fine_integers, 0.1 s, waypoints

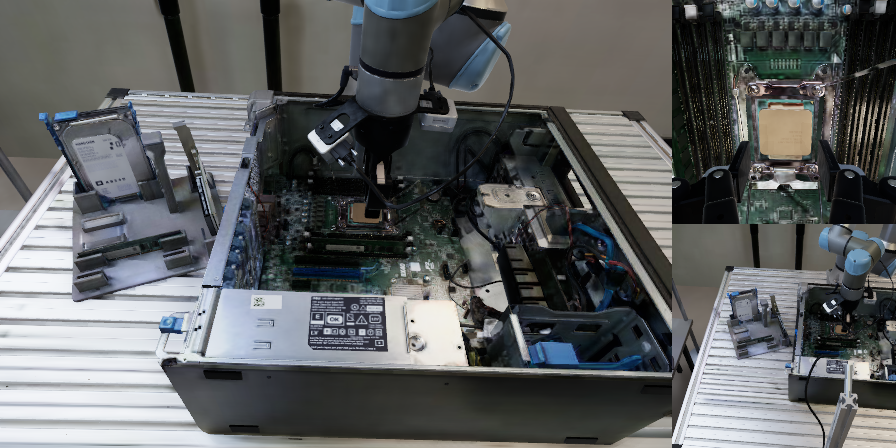R 311 -31 56, 0 0 -100, -100 4 0, 51. Camera 763 -112 477, -69 5 -72, 2 100 5
31124,-3103,5624,-21812,22597,52,5129

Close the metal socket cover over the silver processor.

31307,591,8632,-21904,22481,36,2894
